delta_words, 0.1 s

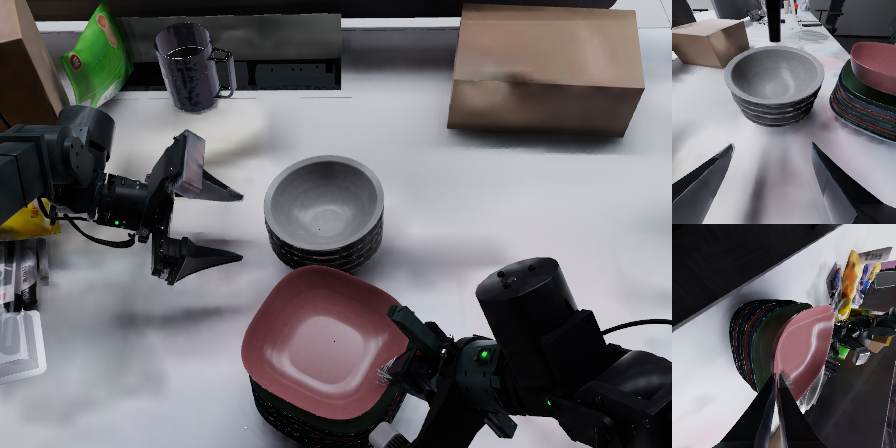R 42 597 277, -65 68 34, -60 -73 32, 5. L -134 648 485, 90 43 7, 8 -2 -100, 87. Camera 708, -1 80 60, 100 2 0

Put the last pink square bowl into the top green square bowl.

R down 7 near 1 tipaway 1 open 23 L right 0 open 1
